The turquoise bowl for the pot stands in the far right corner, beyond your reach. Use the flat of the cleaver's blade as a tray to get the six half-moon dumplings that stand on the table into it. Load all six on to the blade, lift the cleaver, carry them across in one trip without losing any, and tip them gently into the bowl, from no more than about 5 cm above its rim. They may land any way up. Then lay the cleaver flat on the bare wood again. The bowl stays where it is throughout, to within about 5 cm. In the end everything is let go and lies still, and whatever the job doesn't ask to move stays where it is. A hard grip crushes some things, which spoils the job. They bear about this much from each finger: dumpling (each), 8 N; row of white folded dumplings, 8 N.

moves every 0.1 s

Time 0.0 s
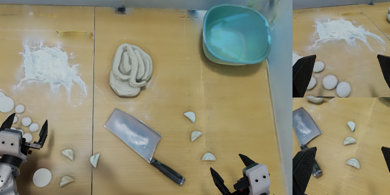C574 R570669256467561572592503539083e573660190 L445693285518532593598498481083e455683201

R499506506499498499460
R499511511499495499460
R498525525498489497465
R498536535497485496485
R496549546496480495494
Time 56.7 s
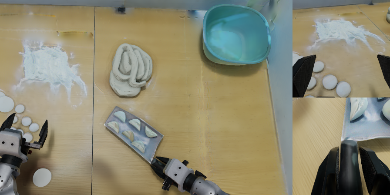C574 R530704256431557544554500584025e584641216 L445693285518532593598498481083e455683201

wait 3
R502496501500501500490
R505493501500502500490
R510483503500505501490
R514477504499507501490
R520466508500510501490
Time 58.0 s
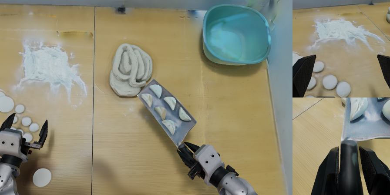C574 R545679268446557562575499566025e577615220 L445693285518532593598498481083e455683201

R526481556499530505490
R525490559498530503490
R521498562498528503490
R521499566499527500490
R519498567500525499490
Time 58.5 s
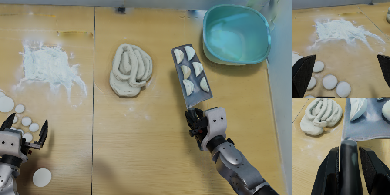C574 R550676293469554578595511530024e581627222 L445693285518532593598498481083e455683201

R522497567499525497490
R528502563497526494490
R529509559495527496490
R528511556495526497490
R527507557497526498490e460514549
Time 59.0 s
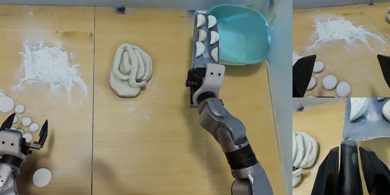C574 R555677321498556583599511496024e574647241 L445693285518532593598498481083e455683201

R526503552499524498490e458505544
R524501545499523499490
R524496531501517502490
R519494521502511507490
R514492510504504511490
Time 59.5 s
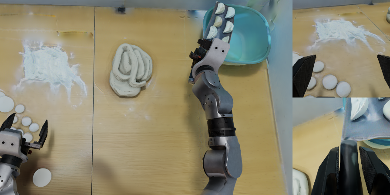C574 R562679336515558580594516470024e559647254 L445693285518532593598498481083e455683201

R507488506506501514490
R502483504508499514490
R500483503508499514490
R499483503507499512490
R498482503507498512490
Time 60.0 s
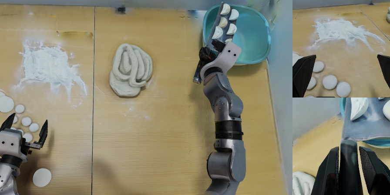C574 R565678336506555583589535470024e562648252 L445693285518532593598498481083e455683201

R498482503507498511490
R499483503507498511490
R499483503506498511490
R499483503507498511490
R501484502506499511490
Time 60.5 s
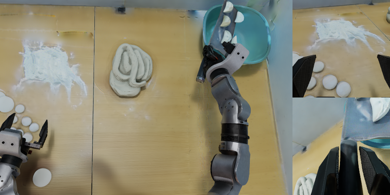C574 R566675336499550587583549473024e564648251 L445693285518532593598498481083e455683201

R500485501506499511490
R499483502506498512490
R500484501506498511490
R498486501505498510490
R498487501505498508490
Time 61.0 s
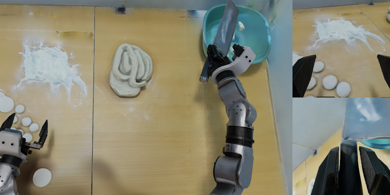C574 R567673336493545589575561475024e565648250 L445693285518532593598498481083e455683201

R497489502504498505490
R496490502503498503490
R496491502502498502490
R496491502502498502490
R496491502502498502490
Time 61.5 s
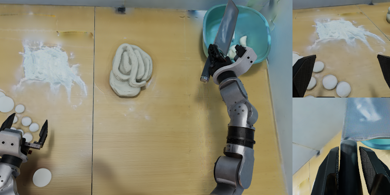C574 R567672336491543590573564476024e566648250 L445693285518532593598498481083e455683201

R496492502
R497494501
R498496501
R499498500
hold
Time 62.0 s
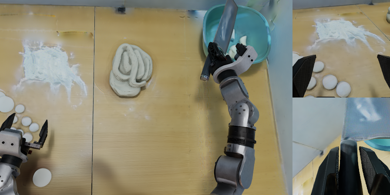C574 R566670336490542590573565478025e566648249 L445693285518532593598498481083e455683201

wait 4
R499501496498499496490
R497500492497499492490
R492499482494498482490
R487498474493497475490
R479496466492494469490e511513482
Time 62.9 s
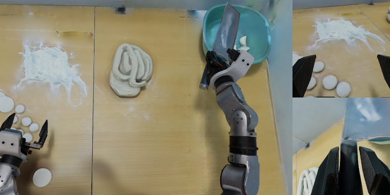C574 R565671329498551586586545475025e570650244 L445693285518532593598498481083e455683201

R473496462491493466490e507513486
R463501455493488469490
R460503451496486473490
R456520452497484480490
R454531456497484483490
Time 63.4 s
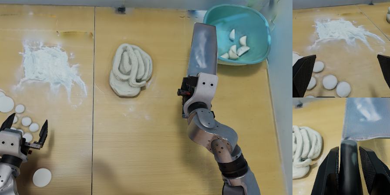C574 R547676308501559581600507493025e573657236 L445693285518532593598498481083e455683201

R466549465498491489490e488536480
R477557473500498494490e483541475
R489557482501502497490
R495550489503502496490
R497539494503501497490
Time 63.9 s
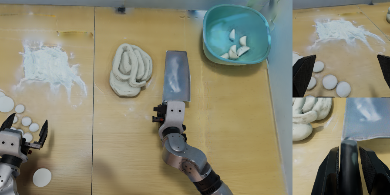C574 R537700297500562579600501499024e568670227 L445693285518532593598498481083e455683201

R498534495502501497490
R500525497502501497490
R500522498
R502518498
R502515498
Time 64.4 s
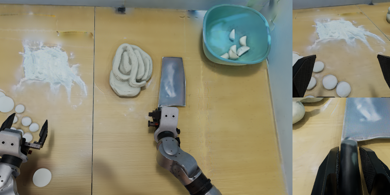C574 R537709297501560580600500499024e565673225 L445693285518532593598498481083e455683201

R501509498
R500506498
R500505497
R500505497
R500505497
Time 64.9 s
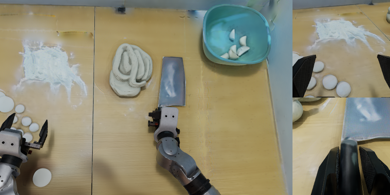C574 R537710297501560580600500499024e564673224 L445693285518532593598498481083e455683201

R500505496
R501504496
R501503497
R500502498
R500502498
R500502498
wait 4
R500502499499501501523
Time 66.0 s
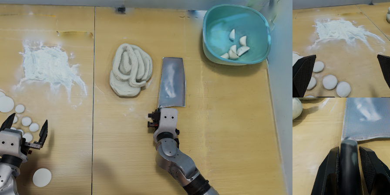C574 R537711296502559580600499498025e564674224 L445693285518532593598498481083e455683201

R500503499498501501523
R500496499499501501519
R500489499
R499473497
R500459497
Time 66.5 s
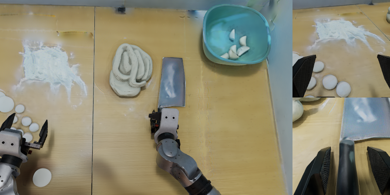C574 R538706295503561579600498497045e565673224 L445693285518532593598498481083e455683201

R498453490
R497452484
R497462484
R498473487
R498486494
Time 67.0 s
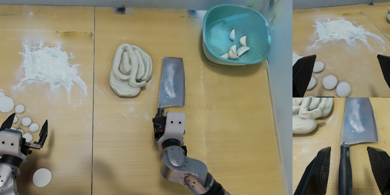C574 R537691289503560580600499498045e569669224 L445693285518532593598498481083e455683201

R500493498e499502500
R500497501
R501497502
R501497502
R501497502
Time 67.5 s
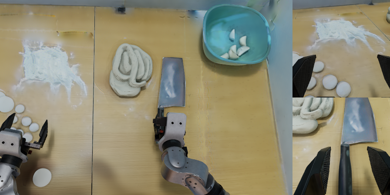C574 R537690289503560580600499498045e569670224 L445693285518532593598498481083e455683201

R500498501
hold
hold
hold
hold
